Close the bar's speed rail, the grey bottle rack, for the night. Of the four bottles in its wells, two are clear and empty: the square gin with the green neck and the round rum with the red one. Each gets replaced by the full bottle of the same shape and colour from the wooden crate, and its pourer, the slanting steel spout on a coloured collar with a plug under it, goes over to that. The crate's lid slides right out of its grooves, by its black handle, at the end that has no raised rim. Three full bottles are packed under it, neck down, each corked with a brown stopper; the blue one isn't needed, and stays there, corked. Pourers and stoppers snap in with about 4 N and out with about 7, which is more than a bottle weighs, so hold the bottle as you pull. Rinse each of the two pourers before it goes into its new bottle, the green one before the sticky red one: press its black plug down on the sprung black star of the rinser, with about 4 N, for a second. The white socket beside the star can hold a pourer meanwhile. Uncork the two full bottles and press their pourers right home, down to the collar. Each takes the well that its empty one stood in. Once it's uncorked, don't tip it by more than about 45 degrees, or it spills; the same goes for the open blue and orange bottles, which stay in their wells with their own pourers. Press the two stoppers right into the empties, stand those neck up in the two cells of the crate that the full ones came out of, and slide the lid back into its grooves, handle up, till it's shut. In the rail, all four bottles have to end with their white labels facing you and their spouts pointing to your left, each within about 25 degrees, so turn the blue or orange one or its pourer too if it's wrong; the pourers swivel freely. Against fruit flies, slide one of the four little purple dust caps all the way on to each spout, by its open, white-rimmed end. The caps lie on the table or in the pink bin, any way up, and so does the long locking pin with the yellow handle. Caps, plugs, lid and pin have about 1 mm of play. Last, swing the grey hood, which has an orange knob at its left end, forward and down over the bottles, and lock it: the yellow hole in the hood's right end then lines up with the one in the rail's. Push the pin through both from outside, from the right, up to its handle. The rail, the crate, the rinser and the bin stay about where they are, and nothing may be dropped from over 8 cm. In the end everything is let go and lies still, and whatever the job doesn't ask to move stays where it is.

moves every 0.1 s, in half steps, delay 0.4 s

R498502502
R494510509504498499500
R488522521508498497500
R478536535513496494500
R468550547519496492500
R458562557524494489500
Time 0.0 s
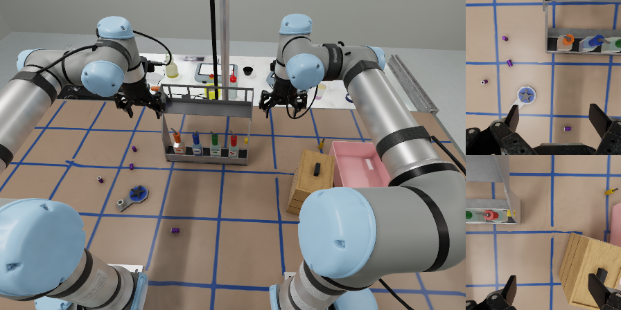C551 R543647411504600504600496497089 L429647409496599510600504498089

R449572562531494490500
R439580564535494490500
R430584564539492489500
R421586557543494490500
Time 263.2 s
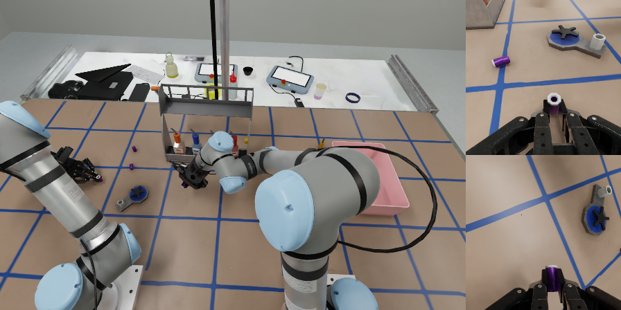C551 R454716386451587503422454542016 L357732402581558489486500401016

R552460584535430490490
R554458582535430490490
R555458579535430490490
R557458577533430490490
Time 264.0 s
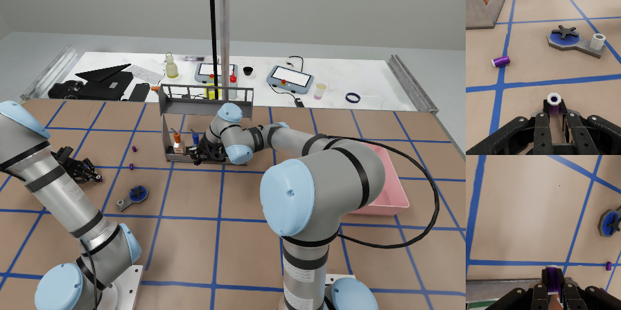C551 R466706408457590505413459473016 L357732402581558489486500401016

R560456560527434491490
R559458556527436491490
R559458552525438491490
R558460548523440492490
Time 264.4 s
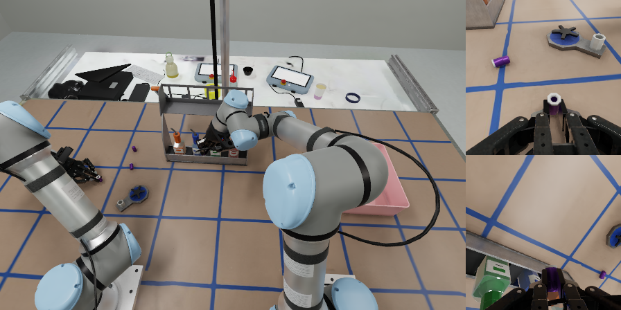C551 R473700417459591504424468444016 L357732402581558489486500401016

R557462544521442492490
R555462543521444492490
R554464539519446492490
R551466535517450493490
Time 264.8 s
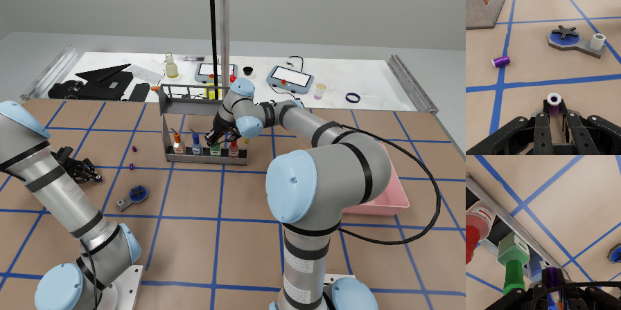C551 R480694424461592504441479422016 L357732402581558489486500401016

R547468532515454493490
R544472528515458495490
R541474525513460495490
R537476522511464496490
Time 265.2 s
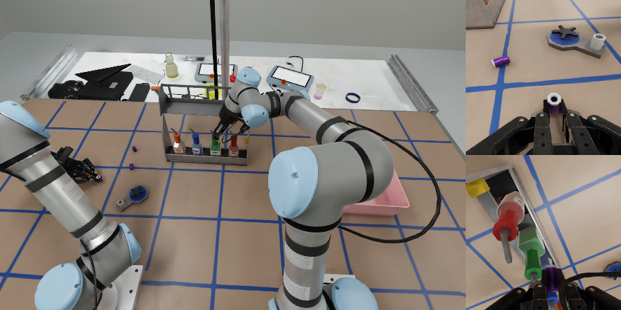C551 R486690428463593504458487410016 L357732402581558489486500401016

R534478518509468496490
R529482515508474497490
R525486512506478497490
R518490511506482497490
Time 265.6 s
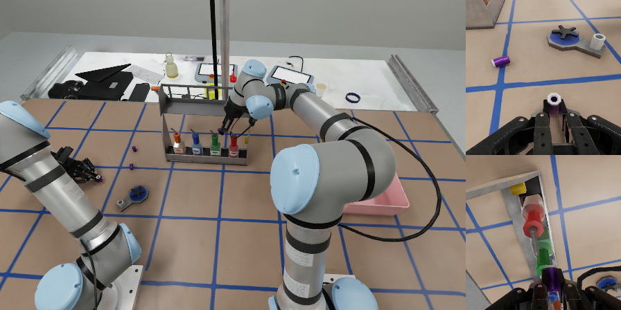C551 R492685432465594503478495403016 L357732402581558489486500401016

R514494508504488499490
R509498504502492500490
R505502503
hold
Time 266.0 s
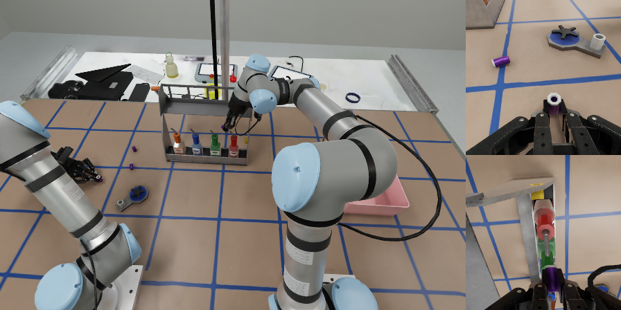C551 R495683434466594503489499401016 L357732402581558489486500401016

hold
hold
hold
hold
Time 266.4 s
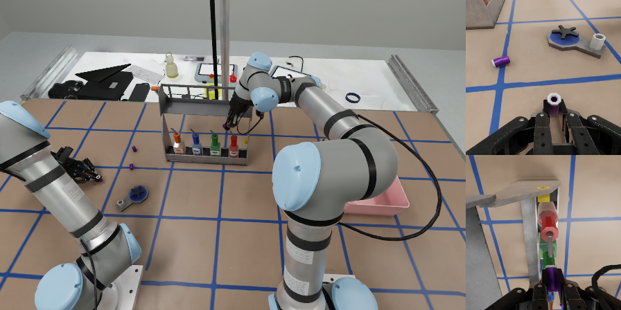C551 R497682435466594502494500400016 L357732402581558489486500401016

hold
hold
hold
hold
hold
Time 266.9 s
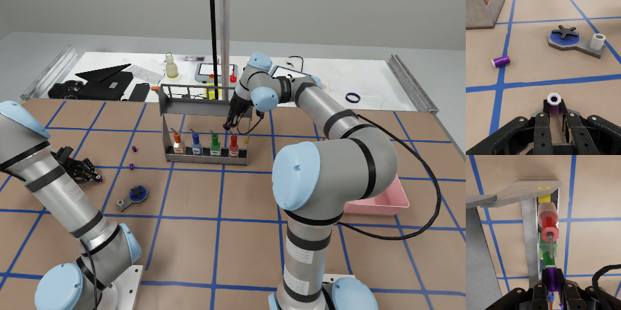C551 R497682435466594502494500400016 L357732402581558489486500401016

R508502499500498500490 L500500500501500508490
R516508497500496500490 L500500500501500518490
R518512497 L500500500504500532490
R519516494 L500500500506500544490
R515518495 L500500500508500553490
R514518497 L500500500509500559490
R512520498 L498500500510500563490
R512522498 L498498500510498565490
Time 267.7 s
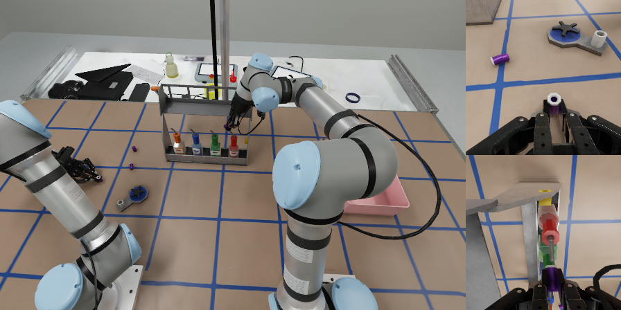C551 R498683435466594501495500400016 L357732402577563489486500401016

R510520498 L498498500510498565490
R510516498 L498498500510498565490
R508512499 L498496502510500565490
R506510499 L496496503510500565490
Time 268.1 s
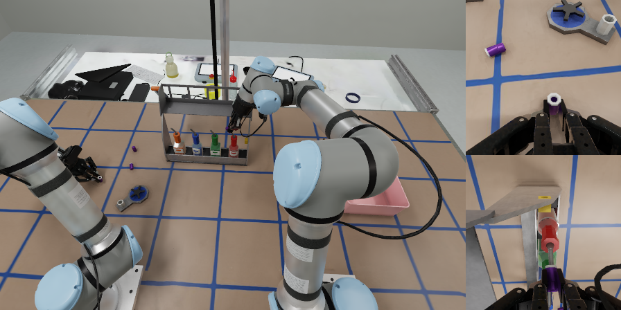C551 R500686435466594501496500400016 L358732402560579491486500401016

R504506499 L496496503510500565490
R504504499 L496496501510500565490
R502504500 L496494501510498565490
R502504498 L498494500510498565490
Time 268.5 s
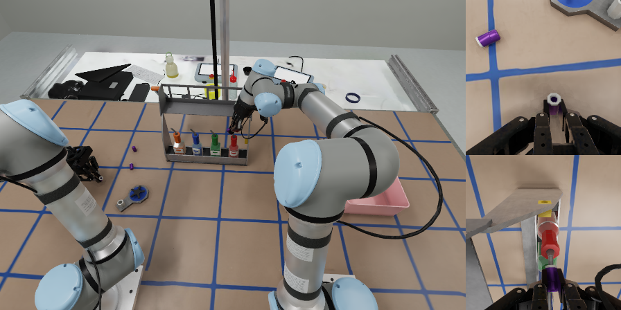C551 R501688434466594501496500400016 L357733402537593495486500401016

R502504498 L498494500510498565490
R502504498 L498492500510500565490
R502504498 L498492500510500565490
R502504498 L498492500510500565490
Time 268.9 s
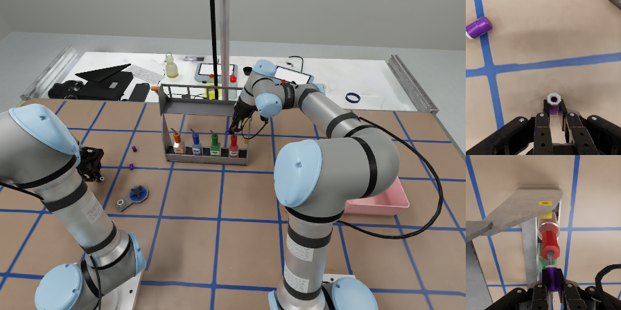C551 R501688435466594502496500400016 L357733402510599498486500401016

R502504498 L498492500510500565490
R502504498 L498494500510500563490
R502504498 L498494500509500559490
R502504498 L500494500508500555490
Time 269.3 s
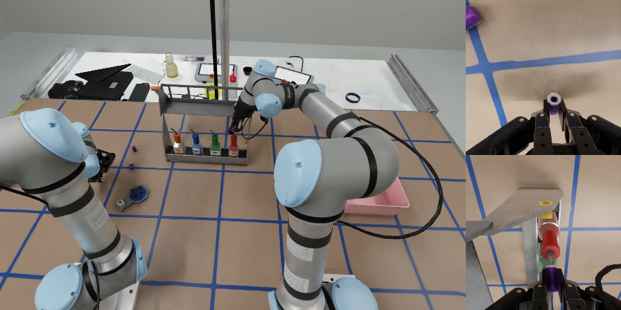C551 R501688435466594502496500400016 L357732402486599502486500401016

R502504498 L500504500506498544490
R502504498 L500514500506498531490
R502504498 L500518500504498520490
R502504498 L500518500502500512490
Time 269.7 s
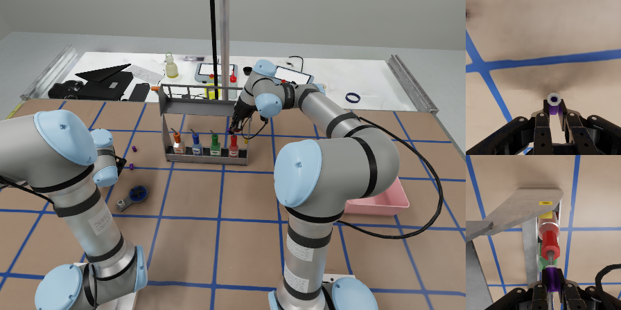C551 R501688435466594502496500400016 L356732402458590506486500401016

R502504498 L500516500
R502504498 L500512498
R502504498 L500508498
R502504498 L500506498
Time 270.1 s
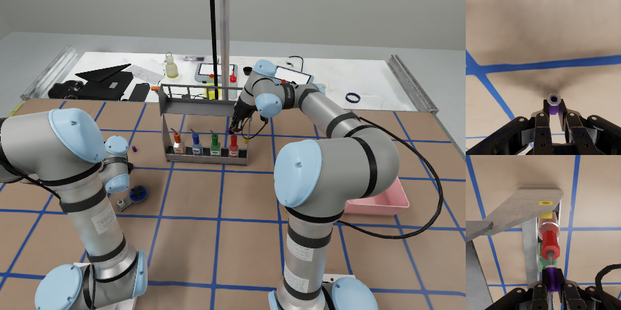C551 R501688435466594502496500400016 L356733402445583508487500401016

R502504498 L500504500500500500514
R502504498 L500502500500500500512
R502504498 L500500500500500500512
R502504498 L500500500500500500512
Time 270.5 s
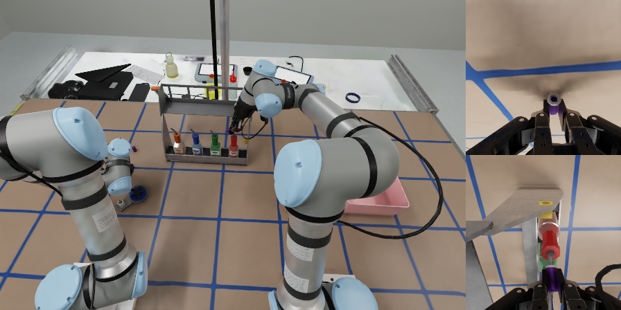C551 R501688435466594502496500400016 L356734402443582508486500401016

R502504498 L500492500499500494510
R502504498 L500486500498500490500
R502504498 L500484500498500490500
R502504498 L496482501498500478500
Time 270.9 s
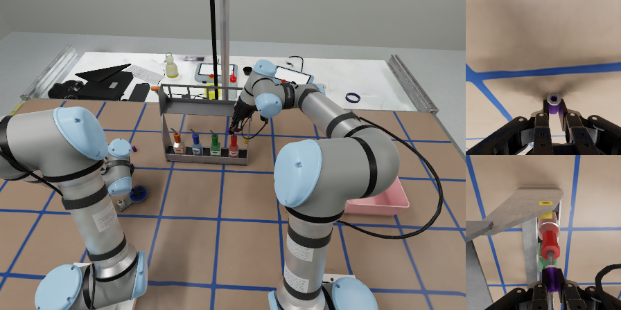C551 R501688435466594502496500400016 L356735402443582508486500401023

R502504498 L496484503496500468500
R502504498 L494486503496500454500
R502504498 L494486503494500444500
R502504498 L492486503493500438500
